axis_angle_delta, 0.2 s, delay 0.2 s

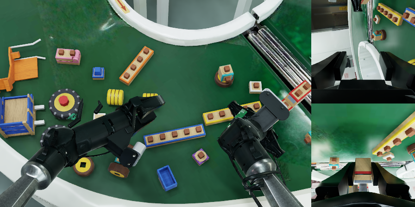R 450 -161 73, 53 -35 -77, 62 78 8, 31. L 392 96 184, 66 -69 -30, -16 27 -95, 52. Camera 10 22 1019, 42 9 -90, 20 -98 0

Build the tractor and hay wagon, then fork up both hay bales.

right position: 0.8 -1.1 0.5; rotation: -0.92 -0.23 0.30 8.1; gripper: 0.0
left rotation: -0.94 0.28 0.20 0.1; gripper: 5.1
